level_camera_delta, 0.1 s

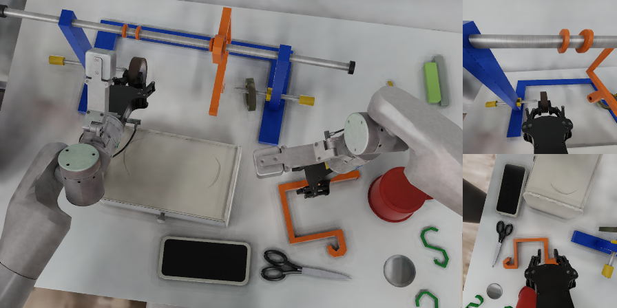R 127 1045 232, -33 94 -6, -17 0 99, 35. L -181 1020 413, 18 52 83, 98 -7 -17, 18. Camera 1100, 0 97 26, 100 0 0

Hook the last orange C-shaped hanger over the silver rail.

R500500500500500500499 L488495504498499501482
